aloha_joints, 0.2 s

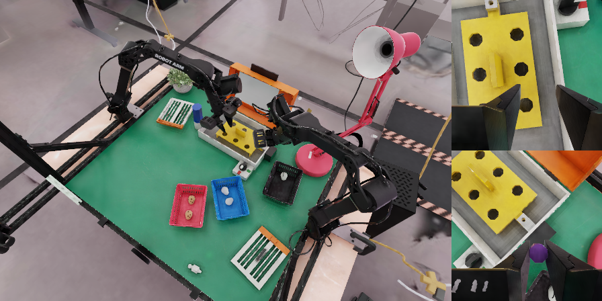R joints -28 79 58 -42 8 17, 175 -182 145, 33 33 -88, 69 -73 -2, 13. L joints 23 118 94 -45 11 32, 151 9 112, -6 -41 -91, -98 17 -1, 33. Camera -389 -344 914, 46 31 -83, 55 -83 0
[0.407, 2.063, 1.639, -0.793, 0.199, 0.552, 0.42, -0.482, 1.384, 1.007, -0.724, 0.139, 0.303, 0.17]

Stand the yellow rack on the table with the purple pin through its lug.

[0.437, 2.118, 1.704, -0.799, 0.190, 0.531, 0.41, -0.482, 1.384, 1.007, -0.724, 0.139, 0.303, 0.00]
